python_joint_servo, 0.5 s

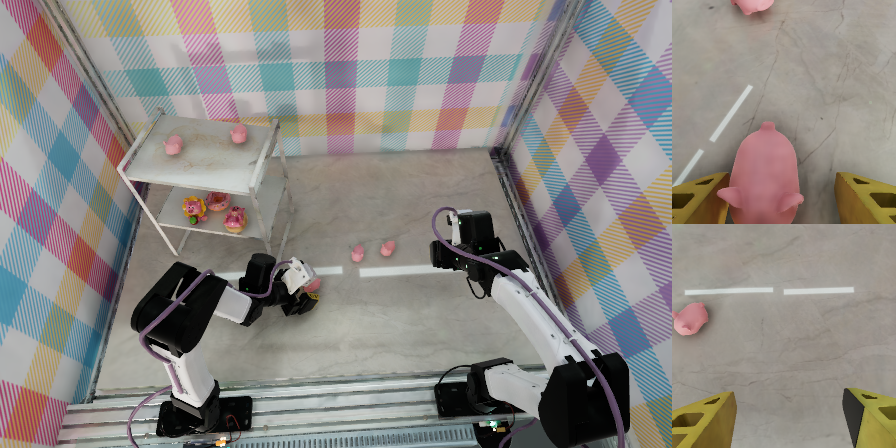R joints 9 64 45 -32 5 6, 307 -274 150, 63 0 -78, 1 -100 0, 57. L joints -26 103 29 32 31 24, 290 70 13, 34 -74 -58, -90 -44 3, 52. Camera -161 28 977, 56 -3 -83, -6 -100 0
right.servo_j([0.154, 1.119, 0.788, -0.558, 0.081, 0.109])
right.gripper.move(0.057)
left.servo_j([-0.450, 1.792, 0.500, 0.553, 0.540, 0.419])
left.gripper.move(0.052)

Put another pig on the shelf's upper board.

right.gripper.move(0.058)
left.servo_j([-0.451, 1.808, 0.516, 0.582, 0.507, 0.403])
left.gripper.move(0.036)
